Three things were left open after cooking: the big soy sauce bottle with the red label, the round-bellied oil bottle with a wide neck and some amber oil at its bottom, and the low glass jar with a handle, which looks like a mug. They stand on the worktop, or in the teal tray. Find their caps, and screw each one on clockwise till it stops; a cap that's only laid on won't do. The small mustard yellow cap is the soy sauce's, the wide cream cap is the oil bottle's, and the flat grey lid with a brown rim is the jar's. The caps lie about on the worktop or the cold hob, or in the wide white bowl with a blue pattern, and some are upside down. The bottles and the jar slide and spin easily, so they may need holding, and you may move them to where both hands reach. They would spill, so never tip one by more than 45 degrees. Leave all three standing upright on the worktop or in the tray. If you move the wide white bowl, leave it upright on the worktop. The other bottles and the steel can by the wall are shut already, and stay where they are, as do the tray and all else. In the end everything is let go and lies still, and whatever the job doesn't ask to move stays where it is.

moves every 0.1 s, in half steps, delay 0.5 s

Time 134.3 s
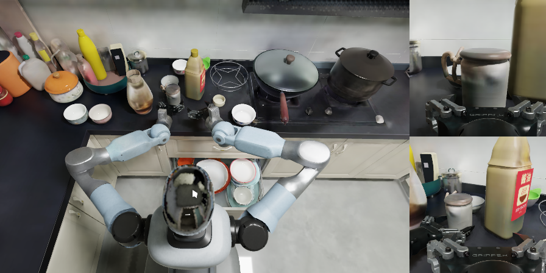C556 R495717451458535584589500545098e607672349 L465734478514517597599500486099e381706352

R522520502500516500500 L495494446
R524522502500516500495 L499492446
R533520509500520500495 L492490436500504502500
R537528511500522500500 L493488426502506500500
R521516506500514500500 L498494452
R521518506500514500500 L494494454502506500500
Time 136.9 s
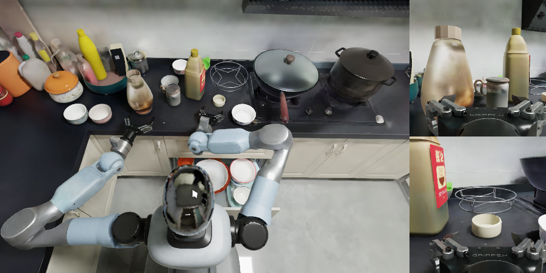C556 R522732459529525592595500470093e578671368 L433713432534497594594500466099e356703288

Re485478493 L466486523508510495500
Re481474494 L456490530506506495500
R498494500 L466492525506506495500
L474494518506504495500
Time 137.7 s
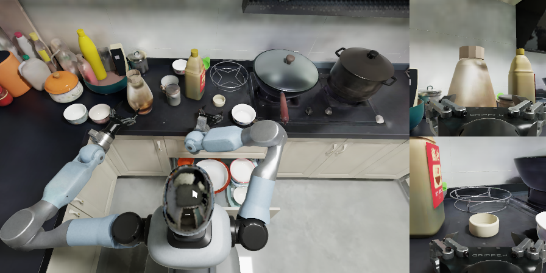C556 R523732459534524591594500465093e570665368 L418703439547482587588500453099e356703288

L489502509500500498500
L491500507502502498500
L491500507
L487502509500500498500
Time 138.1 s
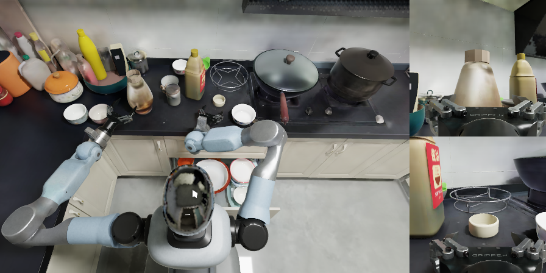C556 R523732459534525591594500465093e570664367 L415702441548479585587500451099e356703290

L493502507
L496504502
L498506500
L498506502
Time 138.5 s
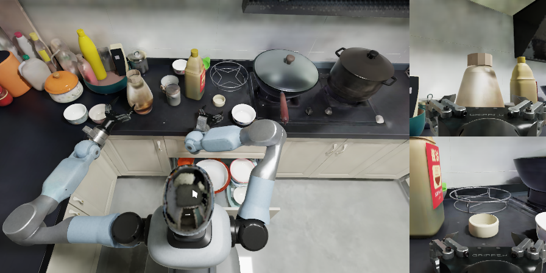C556 R523732459534524591594500465093e568663367 L413701442549477584587501450099e356703292

L498506502
L498506500
L500504500
L500504500
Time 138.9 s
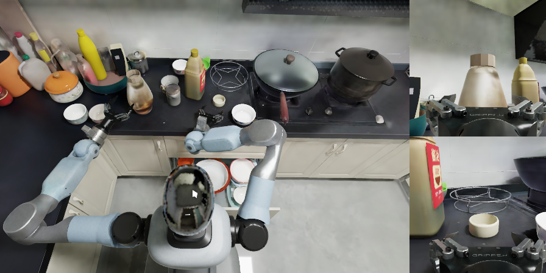C556 R523732459534524591594500465093e569663367 L413701443549477584587500450099e356703294

L500504500
L500504500
L500504500
L498504500
L498504500
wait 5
R510512523 L512492527
R518522545498498502500 L527484552
R521518536 L525480538
R523512538 L519478538
R518514545502502500500 L520482548
R526514544 L528480544
R519510534 L517484535
R515506529 L513484529
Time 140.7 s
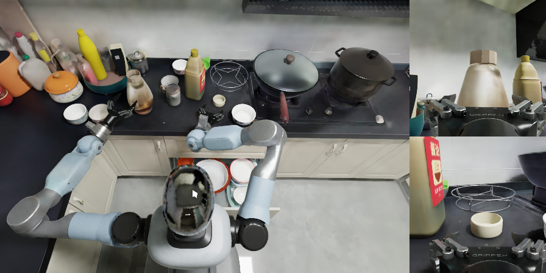C556 R525734465532525591594500466093e570666368 L417700449549478584586500449099e357703300

R514504525 L514486525
R514504521 L510486521
R512502517 L507488515
R509502509 L503490510
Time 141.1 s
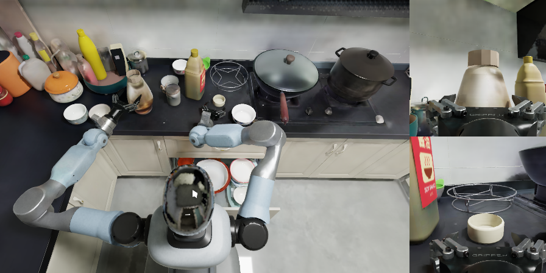C556 R528737472533525591594500466093e570669369 L421698458549478584587499450099e358703308

R509502507 L503492508
R509502509 L505492510
R509502511 L505490512
R509502511e508516503 L505490512
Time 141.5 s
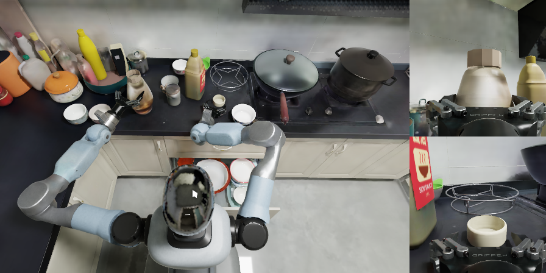C556 R529738476533524591594500466093e570671370 L423697462549478584586500450099e359703312

R509502511e508516503 L503490510
R509502507 L503490508
R505498506502502500460 L501492506502500500460
R504498504500502500460 L498492502502500500460
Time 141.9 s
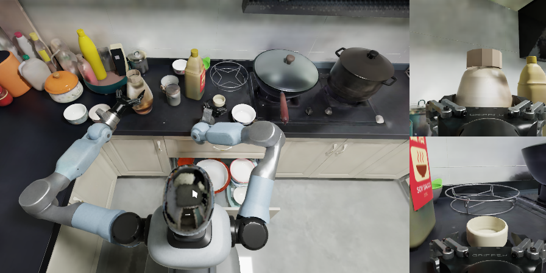C556 R530738478533524591594500466093e571672370 L424696463549478584586500450099e359702314

R502500502500500500460 L498492500502500500460
R504500502500500500460 L500492500500500500460
R504500502500500500460 L500492500500500500460
R504500500500502500460 L500492500
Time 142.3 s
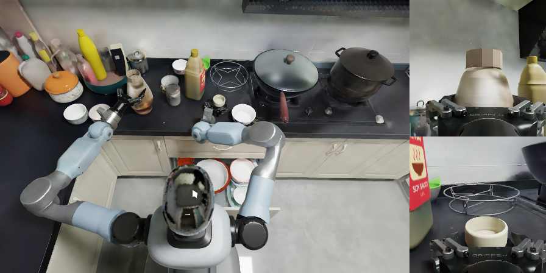C556 R531739479533524591594500466083e572673371 L425696465549478584586500450098e360702316

L500492500
L500492500
L500492500
L500492500
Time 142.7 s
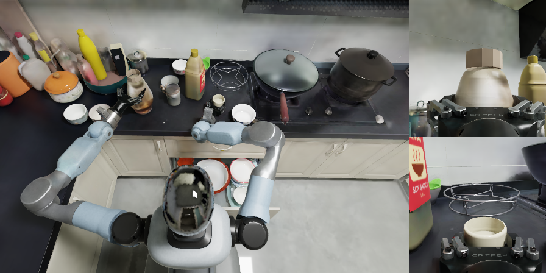C556 R531739479533524591594500466070e571673371 L425696465549478584586500450098e360702316

L500494500
L500494500
L500494500
L500494500
L500494500
L500494500
L500494500
L500494500
L500494500
L500496500
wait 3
R498466500499492492490 L508470495500506500490
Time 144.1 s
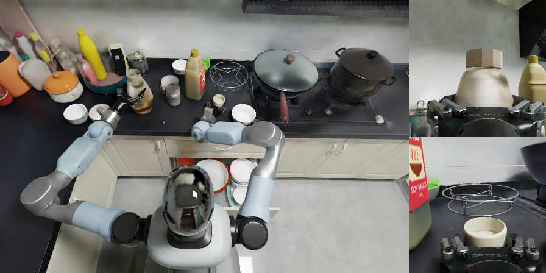C556 R531739479534524591594500465070e571674371 L425696465549478584586500450098e360702316

R498434498497484484490 L515440491500510500490
R497420494498482480490 L534440477504516500490
R495428490498480480490 L551466465502524500490
R493444489498482482490 L553494467498522500490
R497442488500484482490 L553492467500520500490
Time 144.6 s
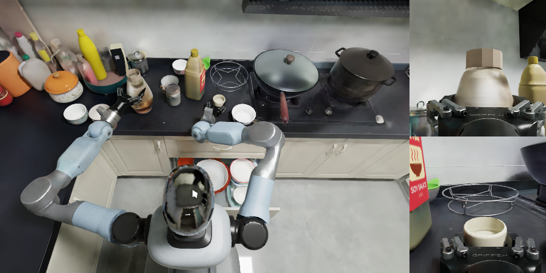C556 R531737479533524591594497467070e573671369 L426695465551479584585499448098e360702316

R489446485500480480490 L559492461500524500490
R493448485500482482490 L559496463500522500490
R494452482500482482490 L557496467500522500490
R492450481502480480490 L563496462498524500490
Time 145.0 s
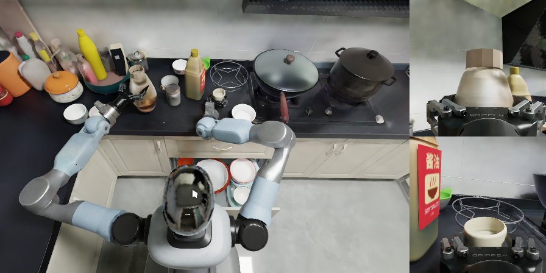C556 R530722478524522595597484479070e578662363 L434686459562478575577500437098e360701316

R494454482504482482490 L557496467498522500490
R490460481505482484490e527482467 L557494469500522500490
R490460481504482482490e529484465 L564494470500526500490
R492462481502484482490 L558496473498524498490
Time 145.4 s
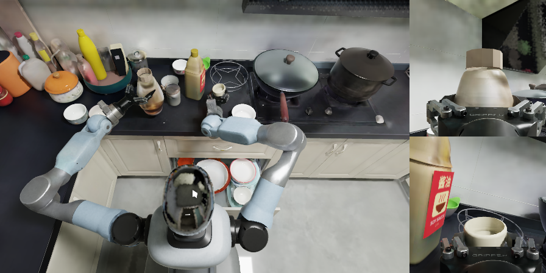C556 R528712475513519597595470493070e583654356 L446684451573477564566500425098e360701318

R490464481504484482490 L557500481498522498490
R490462481506482481490 L563504484498524500490
R492470481505484484490 L563506486498524500490
R492468483507484483490 L560508495498522500490
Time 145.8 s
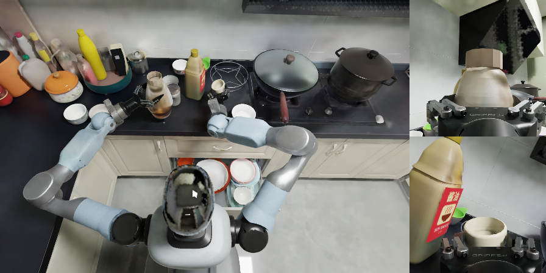C556 R526702472502515599590457504070e588649349 L460683444584477549551501414098e362700323

R488468481508482479490 L562512501498522500490
R494472482506484481490 L560514501498522500490
R492474483507484483490e524496472 L559520505498524500490
R490472483508482481490e524498472 L559524511496524500490
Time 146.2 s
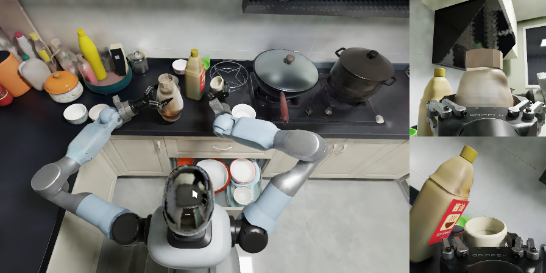C556 R524694469492511599583446513070e592645342 L473682439591477534535501406098e366700332

R493478485509486483490 L551526514496520500490
R493474485510484481490 L531532509498516498490e540524543
R484472481512478475490 L517542511498514498490
R489468485516478475490 L507548509496506500490
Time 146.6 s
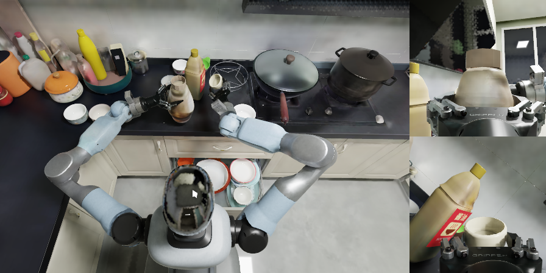C556 R521688465481507598572434519070e595642335 L486684438596477517518501402098e374700344

R489470487516478475490 L501544508
R493474489516480475490 L496528504
R491472489520482474490 L498518502
R489478489520482476490e509502491 L498508500
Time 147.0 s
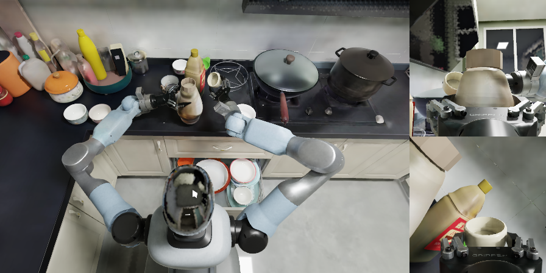C556 R518682462468503595558421522070e598641330 L495690439597477503503501400098e382703354

R487480491520482476490e510504495 L498508500
R489480493520482476490 L500506500
R487484491522484476490 L500506500
R487484491524486476490 L500506500
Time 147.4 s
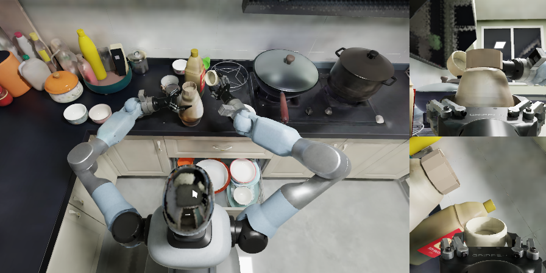C556 R514676459453498588537409519070e599640326 L495694440597477503503500400098e384705356

R483484491524484476490 L500506500
R483484493526486478490 L500506500
R483486493526488478490
R479492490526488478490e499506512
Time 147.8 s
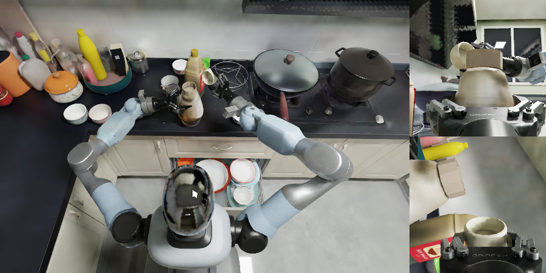C556 R510672456439494579516401505070e599639325 L495695440597477503503500400098e384705356

R481488490528488479490e501508514
R479488490528488481490
R477488490530490481490
R477492490530492481490
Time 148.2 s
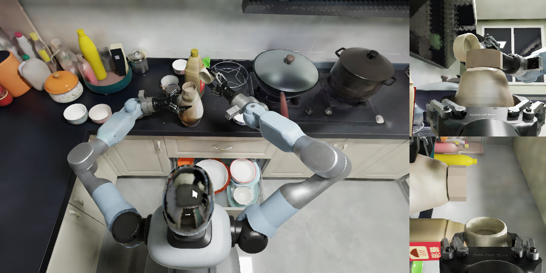C556 R506669453430492571501401489070e598639327 L495695440597477503503500400098e384706356

R477494488530494481490
R477494488532494481490
R477496488532494481490e493504513
R479498490533498483490e495504512
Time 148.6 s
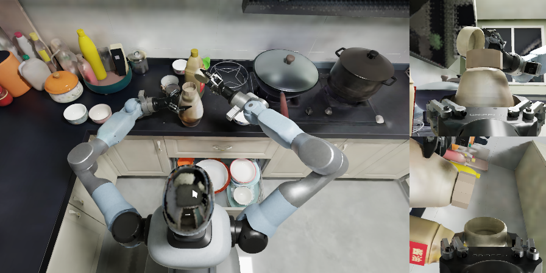C556 R500666450422488562488407466070e596639329 L495695440597477503503499400098e384706356

R477492488535498485490
R475498486533496483490
R479500488533498483490
R483504491535502485490
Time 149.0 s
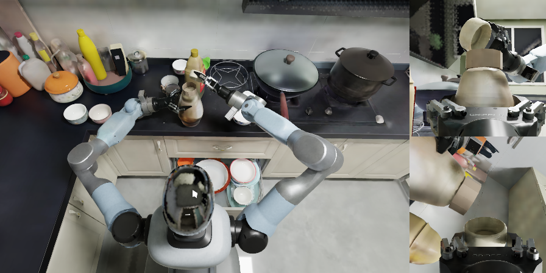C556 R495665448418485555477420444070e593638332 L495695440597477503503499400098e384706356

R481506490535502485490
R483510489533502485490
R485508491533502485490e493504511
R487512493533504485490e497506510
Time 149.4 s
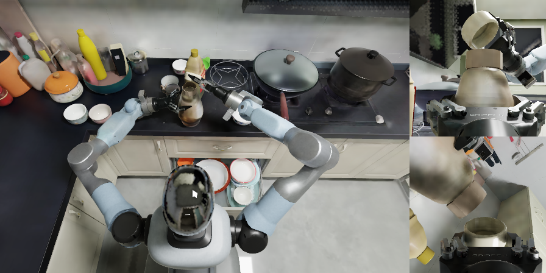C556 R490664445415482549470440425070e590638334 L495695440597477504503499400098e384706356

R492508497533506487490
R494508497519504492490
R498512498515504493490
R498514498523506490490
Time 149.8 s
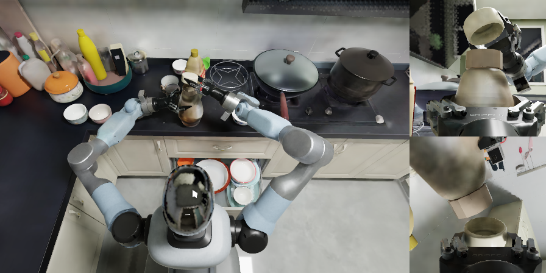C556 R486665442413479545464466413070e586637336 L495695440597477504503499400098e384706356

R496514498517504490490e507508507
R498514500509502493490e519516506
R504506502508502499490
R500508500508502497490
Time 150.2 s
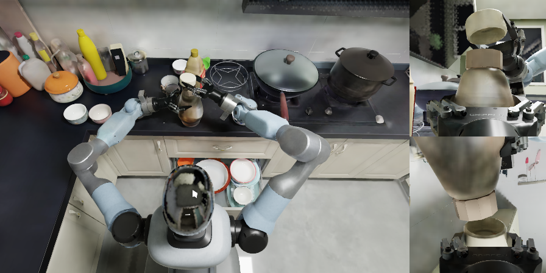C556 R485665442413476543458489410070e585638338 L495695440597477504503499400098e384706356

R502506502506502497490
Re522514502
hold
hold
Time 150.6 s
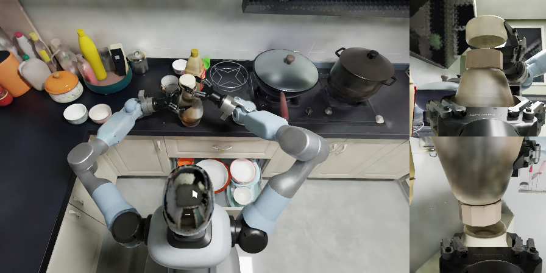C556 R485668441413476542457497410070e586639339 L495695440597477503503499400098e384706356

hold
hold
hold
hold
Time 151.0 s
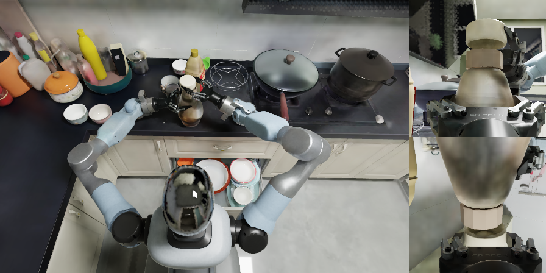C556 R485669441413476542456500410070e588641340 L495695440597477503503499400098e384706356

hold
R502502502500500500504
R506504503500500500490
R508506503500500500493
R508506501500500500493e534526503
R506516501498500500493e541536506
R504518504
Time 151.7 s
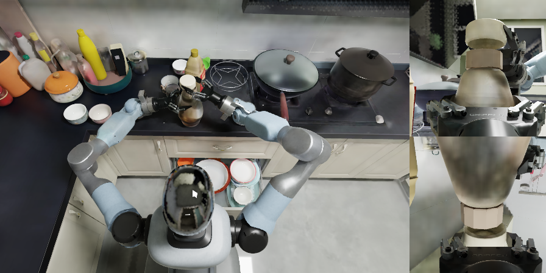C556 R485669442413476543456500410070e589642340 L495695440597477503503499400098e384706356

R498526498
R498526498e523530510
R498530498e531538511
R500526498
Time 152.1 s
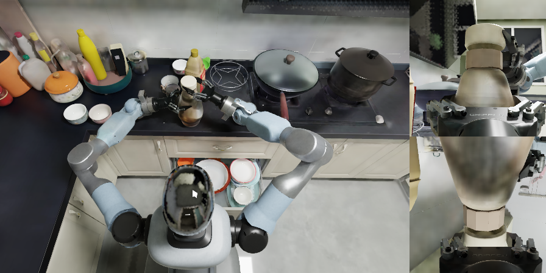C556 R487670443413476543456500410070e593645341 L495695440597477503503499400098e384706356

R500524498
R498522498e523532506
R498518498e529538505
R500508498
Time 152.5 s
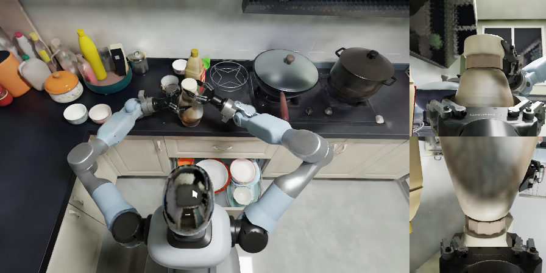C556 R487676442413476543456500410070e597651343 L495695440597477504503499400098e384706356

R500504500500516500490 L500498502500486500490
R500504502500530500490e510490481 L499498506500472500490
R495506492498532498490e521506484 L498500496502468500490
R499504494498532500490 L502500496502468500490
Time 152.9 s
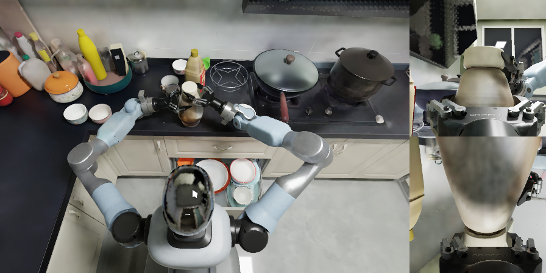C556 R487679442413476543456500410070e600655344 L495695440597477504503499400098e383705355

R497502494498532502490 L500500496500468500490
R497504494498532502490e495502507 L498500496500468502490
R497504494498532500490e487498513 L498500496500468502490
R498504496498532500490 L498500498502468500490
